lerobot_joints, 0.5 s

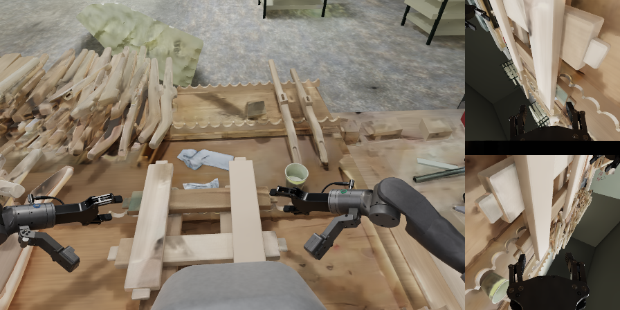R joints 71 69 -72 -104 -23 -30 21, 497 -126 164, 48 75 -46, -1 53 85, 72. L joints -32 76 25 -87 29 -61 -18, 492 307 162, 50 -73 -46, 0 53 -85, 72. Camera -45 20 790, 76 -3 -65, -4 -100 0
{"right_j1.pos": 71.5, "right_j2.pos": 68.5, "right_j3.pos": -71.9, "right_j4.pos": -103.7, "right_j5.pos": -23.0, "right_j6.pos": -29.6, "right_j7.pos": 20.9, "right_grip.pos": 99, "left_j1.pos": -32.4, "left_j2.pos": 76.4, "left_j3.pos": 24.7, "left_j4.pos": -86.5, "left_j5.pos": 28.7, "left_j6.pos": -60.9, "left_j7.pos": -18.2, "left_grip.pos": 99}

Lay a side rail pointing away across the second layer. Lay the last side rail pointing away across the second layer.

{"done": true}
